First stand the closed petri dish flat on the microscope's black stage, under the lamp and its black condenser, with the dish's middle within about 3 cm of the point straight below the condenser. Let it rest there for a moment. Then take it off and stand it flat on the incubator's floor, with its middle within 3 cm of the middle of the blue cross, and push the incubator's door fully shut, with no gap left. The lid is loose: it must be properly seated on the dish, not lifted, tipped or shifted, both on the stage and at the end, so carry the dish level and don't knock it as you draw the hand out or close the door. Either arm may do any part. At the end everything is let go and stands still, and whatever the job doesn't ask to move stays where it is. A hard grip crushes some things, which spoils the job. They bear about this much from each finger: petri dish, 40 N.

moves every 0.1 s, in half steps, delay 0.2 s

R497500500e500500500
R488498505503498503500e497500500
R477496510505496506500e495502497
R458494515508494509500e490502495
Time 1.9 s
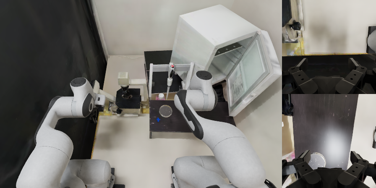C556 R570716363499600500502501400085e571631244 L428718356499600497499497400085e429632239

R440490520512490514500e486502493
R426488524514488517500e482504492
R417484529518486518500e477506488
R410482530523486520500e471508485
R408478532524486522500e469510482
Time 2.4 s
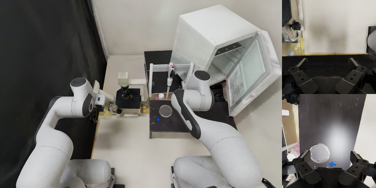C556 R560714366492599506506507400085e569631244 L428718356499600497499497400085e429632239

R406476531528486523500e465512478
R406474531531488524500e462516475
R406474531534488521500e460518471
R409474526535490520500e457522466
R415476523537492518500e455524463
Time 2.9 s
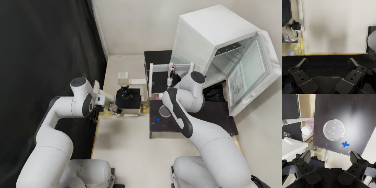C556 R540709375475595521513524404085e565632243 L428718356499600497499497400085e429632239

R423478521538496517500e453528458
R435480519540500516500e452530457
R445484516540502513500e449534457
R456488514540506510500e449536457
R471494512539508506500e447538456
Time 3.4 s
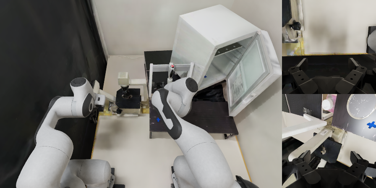C556 R520703382459582540512548413085e558633241 L428718356499600497499497400085e429632239

R484500509539512503500e447540456
R498506507537516500500e448540458
R513512502534520497500e448542458
R524518498533522495500e448544458
R536526493530524492500e448546461
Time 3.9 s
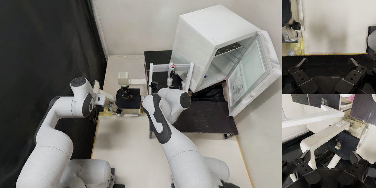C556 R511701386456567560504568427085e550637238 L428718356499600497499497400085e429632239

R548532488528526489500e448548461
R557538483524530488500e449548462
R565542478522530486500e449550462
R572544473518530484500e452550462
R578548467517530483500e453552464
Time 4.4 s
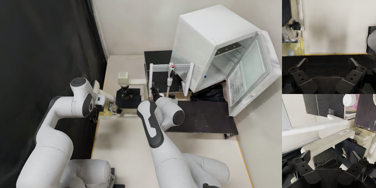C556 R514707386469557576495579439085e543641235 L428718356499600497499497400085e429632239

R581548465514532483500e454552465
R581548462513530481500e457550468
R581546459511530482500e460550469
R578544459510528481500e461548470
R575540459508526482500e465546472
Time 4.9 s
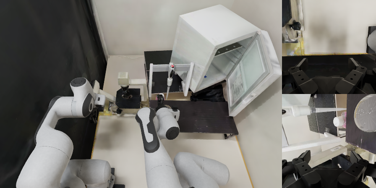C556 R525718379489554583491583445085e537646233 L428718356499600497499497400085e429632239

R571536460507524483500e467546473
R566530464505520485500e471544475
R560524469505518485500e473540475
R553520473505516488500e476538478
R545512479506514489500e477536480
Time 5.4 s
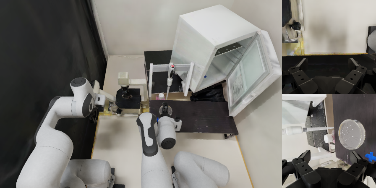C556 R536728371507554584491584446085e533650231 L428718356499600497499497400085e429632239

R536504487506510492500e480532480
R527496495508506493500e484530482
R523492499507504496500
R521492500507504496500
R521490500507504496500
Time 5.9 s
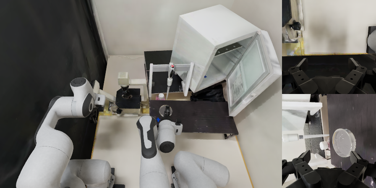C556 R539731368512555583491584446085e531652230 L428718356499600497499497400085e429632239

R520490501507502496500
R517490501507502496500
R511494501506500498500
R504496502
hold
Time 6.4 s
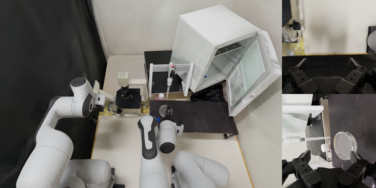C556 R542730368514553584491585448085e530653229 L428718356499600497499497400085e429632239

R494504502
R494506500
R496506498
R497506500
R499506498
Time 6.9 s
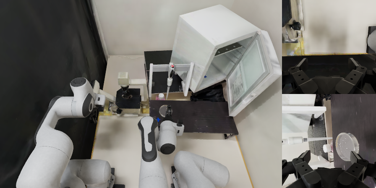C556 R542729368514551585492586450085e530656227 L428718356499600497499497400085e429632239

R499504498
R499504498
R499504498
R499508508497500500460
R500514518497502500460
R502518530497502500460
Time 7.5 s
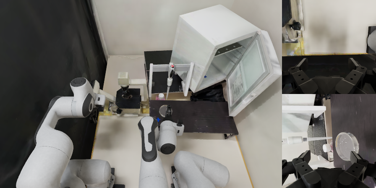C556 R542730368514551585492586450084e529656228 L428718356499600497499497400085e429632239

R503518537499502498460
R498514541500502500460
R494508542502502499460
R491504545504502499473e444536524
R490502546506500498488e445542521
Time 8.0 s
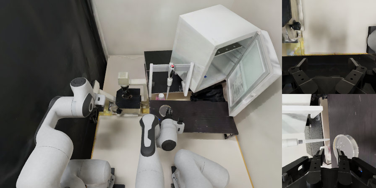C556 R544734372514553583491585448020e524657232 L428718356499600497499497400085e429632239

R491500545506500498500
R491498545507500496500
R493500541506502498500
R490504538507502499499
R491508532507502499499e454562502
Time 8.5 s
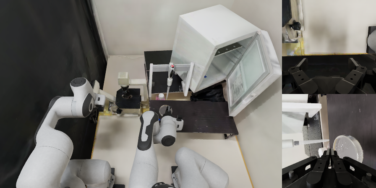C556 R544738378514554583491584447001e516660237 L428718356499600497499497400085e429632239

R490510525507502499499e458566497
R490510519507502499499
R489508518507500496499
R490506516506500498499
R490506516507502499499
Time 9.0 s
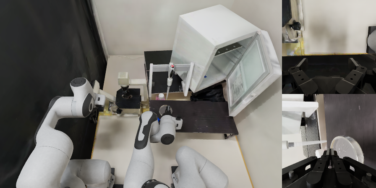C556 R544742381514554583491584447001e510666239 L428718356499600497499497400085e429632239

R492502515506502500499e478554487
R489504515506502500499e478558487
R489504515507500499499
R490500513506500498499
R492504512
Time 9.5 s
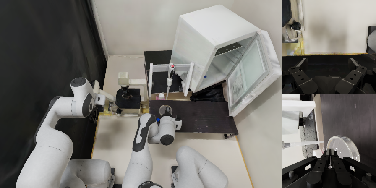C556 R544745381514554583490584447001e507671238 L428718356499600497499497400085e429632239

R492510512
R492510509
R492510509
R492510509e489532496
R491510508e490528498
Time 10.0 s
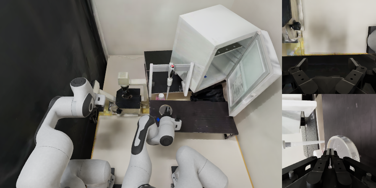C556 R544745382515552584492586449001e506676237 L428718356499600497499497400085e429632239

R491510508
R491510508
R491508508
R491508505
R491508505
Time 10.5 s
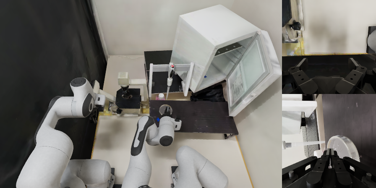C556 R544745382515551585491586450001e505679236 L428718356499600497499497400085e429632239

R491508502
R491508502
R491508502
R491508502
R491508502
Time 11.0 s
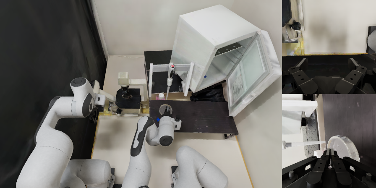C556 R544745383515551585491586450001e505680236 L428718356499600497499497400085e429632239

R491508502
R491508502
R491508502
R484510487
R476510473
R470510460
R461510446
R457510434496496501499e555468447
R457510429496496501499e562458446
R462510425494496502499
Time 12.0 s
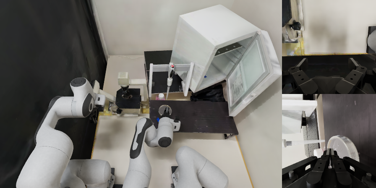C556 R542745381516550585492587451001e507680233 L428718356499600497499497400085e429632239

R470510423494496502499
R477510422491498502499
R482510421491500502499
R485510421491502502499
R486512422490502504499
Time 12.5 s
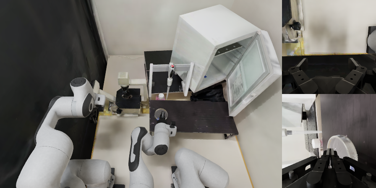C556 R534745372513548587494588453001e514680224 L428718356499600497499497400085e429632239

R487510421490502504499
R487510421490502504499
R489510420491502502499
R490510418491504502499
R498510433491504502499
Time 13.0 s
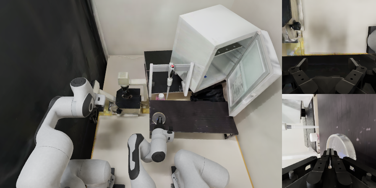C556 R529745364511548587495588452001e522673221 L428718356499600497499497400085e429632239

R497510439491504502499
R499510443491504502499
R500510445491504502499
R501510449491506502499
R501508449491506502499
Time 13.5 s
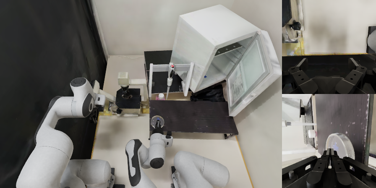C556 R526745357510548587495588452001e527669219 L428718356499600497499497400085e429632239

R499508450491506502499
R498508452491504502499
R497506450491504502499
R497506450493504504499e535438522
R498506454493506504499e531440524
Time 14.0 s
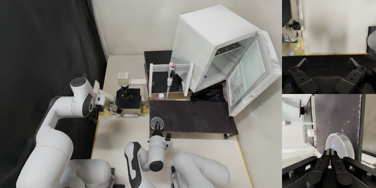C556 R525745354510548587496588452001e530667218 L428718356499600497499497400085e429632239

R500506460491504502499
R505506466490504501499
R506504471489502499499
R506504474489502499499
R506504474490502501499
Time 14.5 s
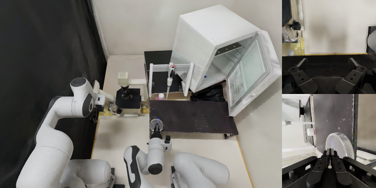C556 R524746351510548587494588453001e532665218 L428718356499600497499497400085e429632239

R506506476490502501499
R507506481490502501499
R507506486493502501499
R508506493
R506506498
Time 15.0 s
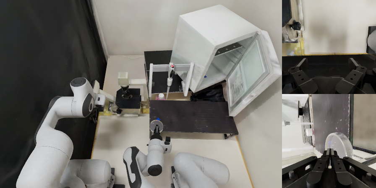C556 R524745348511550586493587451001e534661220 L428718356499600497499497400085e429632239

R503504500
R503504500
R503504500
R501504502
R500504500
R500504500
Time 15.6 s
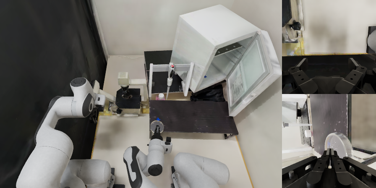C556 R525746348511551585493586449001e535658222 L428718356499600497499497400085e429632239

R498504501
R498504501
R498504501
R498504501
R498488501
R500472500
R497458487
R493446474503500500499
R490454448507500499499e559464502
R487468427510502496499
R489494425516502497523
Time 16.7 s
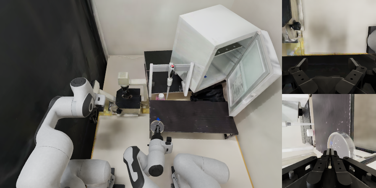C556 R524742346510551585494586449001e538656221 L428718356499600497499497400085e429632239

R487512432520504499523
R486508456518504500522
R485508479525504502533
R484504500528506502524
R485500510531508502522e456594456
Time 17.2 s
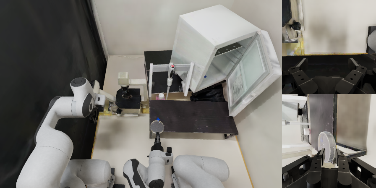C556 R524747333510550586498587450025e544656219 L428718356499600497499497400085e429632239

R484496524534508503515e451598458
R485492531532508504505
R485488534531506502505
R481482533527504503500
R478482532524502503500
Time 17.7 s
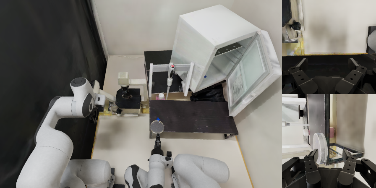C556 R525752332511544589497590456053e541664214 L428718356499600497499497400085e429632239

R478484532524502503500e467564483
R481488533522502504500e464564486
R481488533521502503500
R478486530520502501500
R475482527518500503500
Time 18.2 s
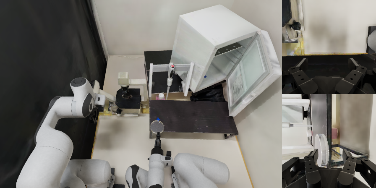C556 R526752334512539591497592462053e537670212 L428718356499600497499497400085e429632239

R473480524518500503500
R473480521517498504500
R472480519517498504500
R472482519515498503500
R476482518515500503500
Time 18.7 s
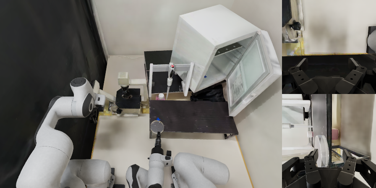C556 R526753335513537592497593463053e536673212 L428718356499600497499497400085e429632239

R486484515513500500500
R495486512510502499500
R501490507507502499500
R503494500
R503496495
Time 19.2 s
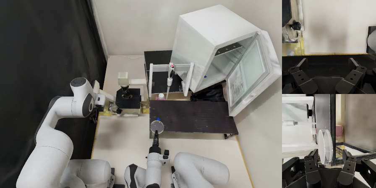C556 R522751338512532594496595469053e534677211 L428718356499600497499497400085e429632239

R502500493
R502502493
R502502493
R502502493
R502502493
R502502493
R502502493
R502502493
R505502496496500501491
R507502496497500500491
R507502496497500500461
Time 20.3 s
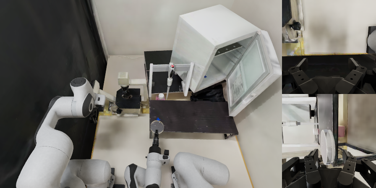C556 R522750338512530595496596471053e534678210 L428718356499600497499497400085e429632239

R507500499497500500468
R507500499497500500470
R508500501497500500486
R508502501497500500493
R508502501497500500493
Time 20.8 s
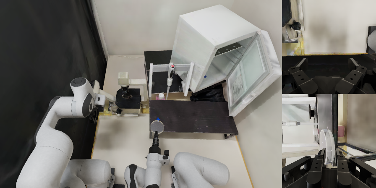C556 R522750338512530595496595470020e534678210 L428718356499600497499497400085e429632239

R508502501497500500493
R506502500
R504502502
hold
hold
R497502503
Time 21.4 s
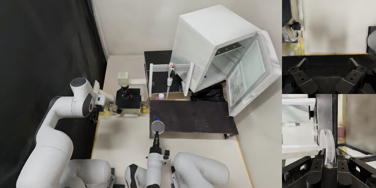C556 R523750338513531594496595470020e534677211 L428718356499600497499497400085e429632239

R497502503
R497502503
R497502503
R497502503
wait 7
R498480504
R498460507
R499438511503500500490
R504420510
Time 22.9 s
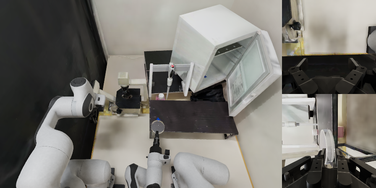C556 R523750338512531594496595469020e535676211 L428718356499600497499497400085e429632239

R502418517503496497490
R498420525503492495490e538462501
R487434537503486495490
R478444551503480495490
R469450561506478495490
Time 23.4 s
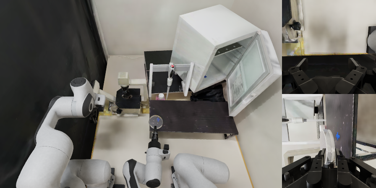C556 R520739343508531595495595469020e538671212 L428718356499600497499497400085e429632239

R465446570510476496490
R457438576516474497490
R453428580521472497490
R449424581524472498490
R446422581526472496490e471686469
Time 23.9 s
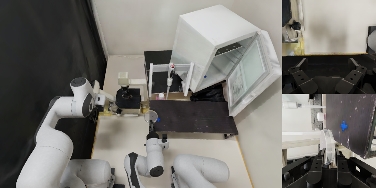C556 R513737353494540592500592460020e539675210 L428718356499600497499497400085e429632239

R443424581526474496490e457672490
R443434581524476498490
R436448582520480499490
R432460580518482500490e416598543
R428468578518484500490e413574552
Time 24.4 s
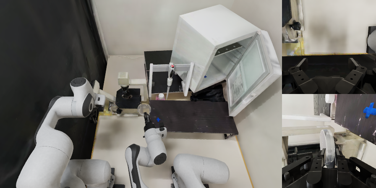C556 R503733365478538590507592462020e534697205 L428718356499600497499497400085e429632239

R426474577516484500490
R431480573513488500490
R434482570511488498490e425528560
R442484568513490497490e429520559
R447486567511492498490
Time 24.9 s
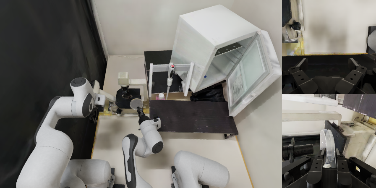C556 R491733375467539586511592463020e521705213 L428718356499600497499497400085e429632239

R453488565511494498490
R457492563509496498490
R460494561509496498490e446490560
R461494562507496496490e447482561
R466496558507496496490
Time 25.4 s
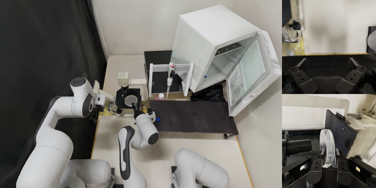C556 R482735384462540583514591462020e511705222 L428718356499600497499497400085e429632239

R469500553
R479498540e468468543
R484502530506500500490e475468535
R488508523
R494506518
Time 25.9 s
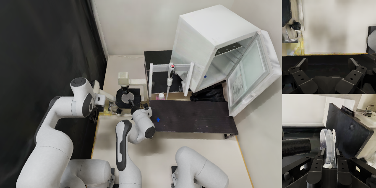C556 R477737392460541582518591463020e505705229 L428718356499600497499497400085e429632239

R499512514
R500514513
R503514513506504500490e490484516
R503514513506504500490e489486518
R505512515506506500490
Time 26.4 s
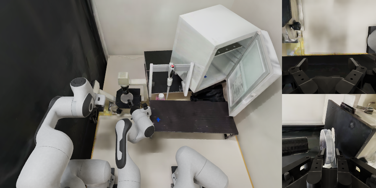C556 R475739393459541581518591463020e503703231 L428718356499600497499497400085e429632239

R505514515504506499490
R505514515504506499490
R505510515506506500490
R505504515506506500490
R507502515507506499490
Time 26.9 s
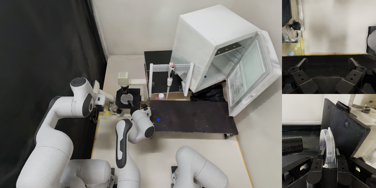C556 R475742392458541581518591463020e503703232 L428718356499600497499497400085e429632239

R506502513507506499490
R506502513507506499490
R507500515506506498490
R506500513504506499490
R505502512
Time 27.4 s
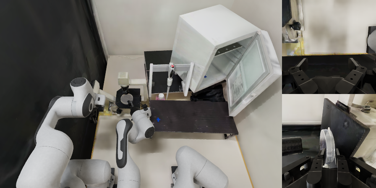C556 R475742393458540581517592464020e503703232 L428718356499600497499497400085e429632239

R502502506
hold
hold
hold
hold
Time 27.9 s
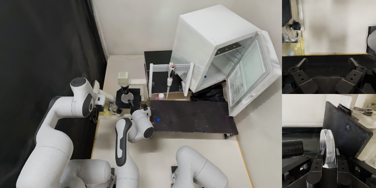C556 R475742395460539583517592465020e502703233 L428718356499600497499497400085e429632239

hold
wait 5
R500498500500500500514
R498494501
R498492501500500500505
hold
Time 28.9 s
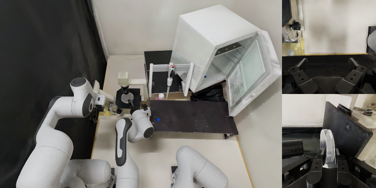C556 R475741395460539583516592465024e502702234 L428718356499600497499497400085e429632239

R499502498497498497493
hold
hold
hold
hold
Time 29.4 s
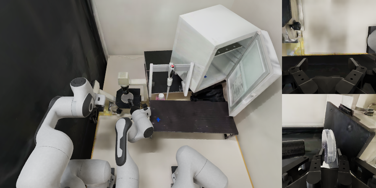C556 R475741395460538583516592465027e502702234 L428718356499600497499497400085e429632239

hold
hold
hold
hold
hold
R503496495
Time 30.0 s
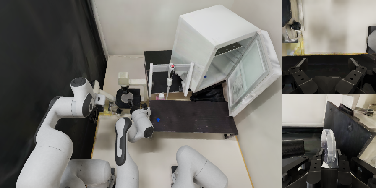C556 R475741395460540583518592465027e502701234 L428718356499600497499497400085e429632239

R508496488
R511494480
R513492473
R520484462
R523478454
R522464455496498498489
